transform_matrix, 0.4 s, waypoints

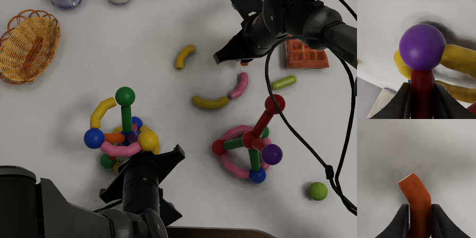R 434 -113 48, 23 18 -96, 49 -87 -4, 17. L 217 81 50, 74 7 -66, -41 84 -36, 17. Camera -2 4 805, 36 1 -93, 2 -100 -1
right matrix: 0.839 0.494 0.228 0.434 0.464 -0.868 0.175 -0.113 0.284 -0.041 -0.958 0.048; gripper: 0.017
left matrix: -0.530 -0.407 0.744 0.217 -0.540 0.839 0.074 0.081 -0.654 -0.363 -0.664 0.050; gripper: 0.017

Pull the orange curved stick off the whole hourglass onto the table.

right matrix: 0.836 0.494 0.239 0.440 0.463 -0.868 0.179 -0.112 0.296 -0.039 -0.954 0.026; gripper: 0.002
left matrix: -0.531 -0.407 0.743 0.217 -0.540 0.839 0.073 0.081 -0.653 -0.363 -0.665 0.050; gripper: 0.004
